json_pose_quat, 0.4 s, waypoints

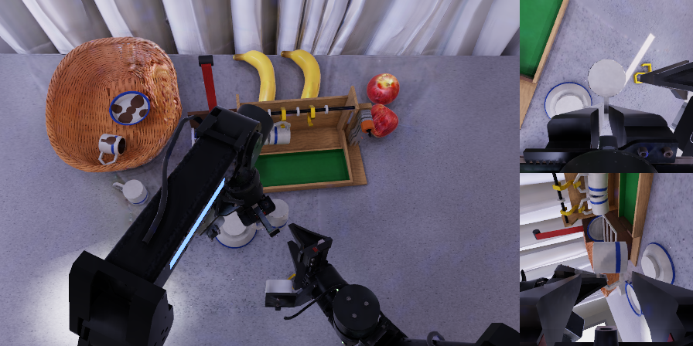R 316 -66 134, 87 40 -30, -34 3 -94, 54. L 359 -6 133, -22 -22 -95, -87 -40 29, 6. Camera 156 18 804, 40 -5 -92, -9 -100 1
{"right": {"position": [0.316, -0.066, 0.134], "rotation": [0.523, -0.638, 0.494, -0.275], "gripper": 0.054}, "left": {"position": [0.359, -0.006, 0.133], "rotation": [0.153, 0.835, -0.527, -0.035], "gripper": 0.006}}

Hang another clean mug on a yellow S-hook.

{"right": {"position": [0.315, -0.067, 0.134], "rotation": [0.523, -0.638, 0.492, -0.278], "gripper": 0.055}, "left": {"position": [0.358, -0.006, 0.137], "rotation": [0.158, 0.835, -0.526, -0.035], "gripper": 0.000}}
